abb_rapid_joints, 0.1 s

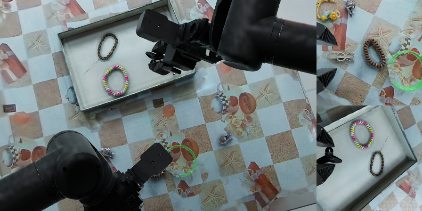R joints -66 -30 85 -85 -58 51 10, 504 -31 73, 22 41 -88, 88 -47 0, 29. L joints -52 42 -84 -116 108 76 57, 226 115 39, 2 -3 -100, -89 -45 0, 40. Camera 196 48 1018, 21 -5 -98, -26 -97 0
T_ROB_R: MoveAbsJ [-66.3,-29.6,84.8,-84.8,-57.8,50.5,10.2], vmax, fine, tool0;
T_ROB_R: g_MoveTo 29.5;
T_ROB_L: MoveAbsJ [-51.7,41.5,-84.1,-115.9,108.0,75.8,57.2], vmax, fine, tool0;
T_ROB_L: g_MoveTo 40.4;

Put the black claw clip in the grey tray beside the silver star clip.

T_ROB_R: MoveAbsJ [-64.5,-25.6,85.7,-76.1,-55.2,46.5,12.6], vmax, fine, tool0;
T_ROB_R: g_MoveTo 18.5;
T_ROB_L: g_MoveTo 40.2;
